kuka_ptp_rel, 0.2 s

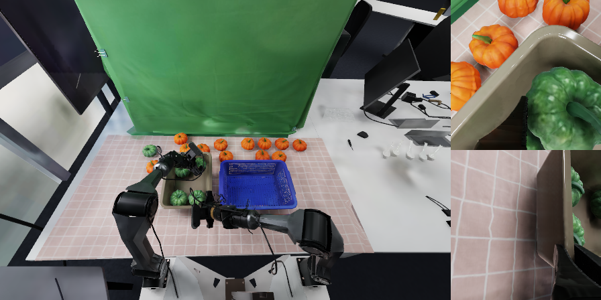R joints 68 108 -69 -45 19 5, 223 139 87, 43 52 -74, 85 5 53, 12. L joints -7 106 -71 -37 34 69, 442 174 89, 44 -38 -81, -74 -67 -9, 76. Camera -68 57 852, 62 -3 -78, -1 -100 3

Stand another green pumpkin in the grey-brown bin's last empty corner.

R: GRIP(5.9)
L: PTP_REL {A1 1.01, A2 1.54, A3 0.99, A4 -4.83, A5 -0.11, A6 8.70}
L: GRIP(70.6)
